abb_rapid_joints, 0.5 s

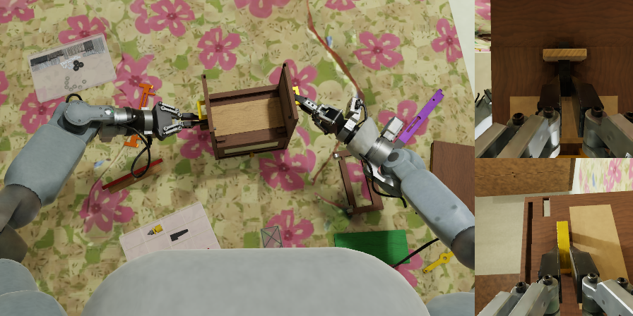R joints -47 51 -23 55 112 -27 -53, 499 -141 220, 60 80 1, 0 1 -100, 10. L joints 32 -56 27 -46 148 27 -59, 472 88 150, 13 -91 -39, 99 14 0, 9. Camera 97 6 1200, 26 0 -97, -2 -100 0
T_ROB_R: MoveAbsJ [-46.7,51.3,-22.8,54.7,111.6,-27.5,-53.0], vmax, fine, tool0;
T_ROB_R: g_MoveTo 9.9;
T_ROB_L: MoveAbsJ [32.1,-56.3,26.5,-45.7,147.7,27.3,-58.7], vmax, fine, tool0;
T_ROB_L: g_MoveTo 9.5;

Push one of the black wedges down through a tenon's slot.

T_ROB_R: g_MoveTo 0.0;
T_ROB_L: MoveAbsJ [31.7,-57.9,26.9,-42.4,147.8,28.9,-59.3], vmax, fine, tool0;
T_ROB_L: g_MoveTo 0.0;
